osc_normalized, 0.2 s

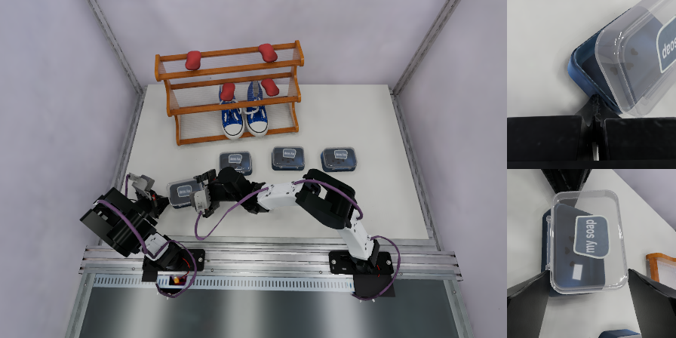R 221 238 74, 11 94 -33, 76 13 63, 85. L 204 350 27, 74 -54 -39, -47 -84 26, 0. Camera -163 29 960, 47 2 -88, 2 -100 -1

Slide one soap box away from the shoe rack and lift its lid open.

[-0.050, -0.018, -0.014, 0.028, -0.217, -0.004, -0.48, 0.007, 0.028, 0.005, 0.003, 0.002, 0.007, 1.00]
